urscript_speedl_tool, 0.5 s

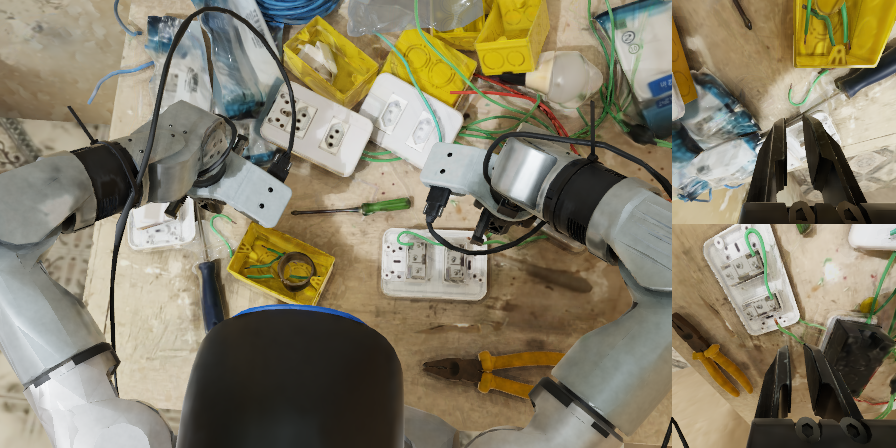R 174 791 250, 0 100 -1, 41 1 91, 12. L -135 815 284, 0 100 -1, -43 -1 -90, 12. Camera 883, 0 95 30, 100 0 0

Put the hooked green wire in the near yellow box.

speedl(in_tool([0.000, 0.000, 0.000, 0.00, 0.00, 0.00]), a=5) # right
rq_move(222) # right
speedl(in_tool([0.003, -0.001, 0.069, 0.00, 0.00, 0.06]), a=5) # left
rq_move(220) # left
